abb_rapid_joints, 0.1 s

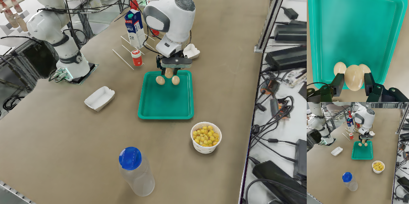R joints 5 28 -4 -99 8 113 61, 593 44 120, -25 11 -96, -87 -47 17, 40. Camera 880 -597 728, -35 55 -76, 90 41 -12
MoveAbsJ [4.9,28.4,-4.0,-98.7,8.3,112.5,60.8], vmax, fine, tool0;
g_MoveTo 39.9;

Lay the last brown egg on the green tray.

MoveAbsJ [3.7,31.1,-4.4,-98.7,8.6,115.1,58.8], vmax, fine, tool0;
g_MoveTo 39.3;
